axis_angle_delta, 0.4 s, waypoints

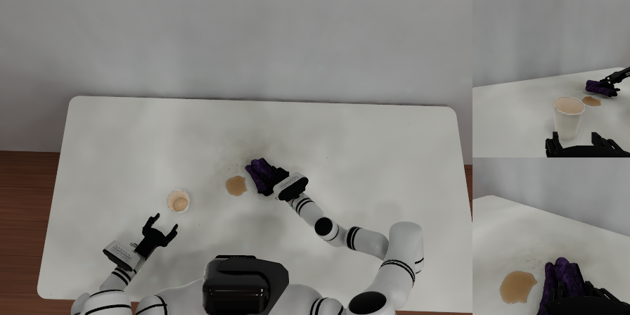R 416 -98 47, 65 43 -62, 55 -83 1, 38. L 245 232 62, 79 -44 -43, -49 -87 0, 61. Camera 61 12 1325, 30 0 -95, 1 -100 0

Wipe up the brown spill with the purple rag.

right position: -2.0 4.0 -2.0; rotation: 0.70 -0.27 -0.66 1.1; gripper: 0.0
left position: 0.0 0.0 0.0; rotation: -0.34 -0.81 -0.47 0.3; gripper: 6.2
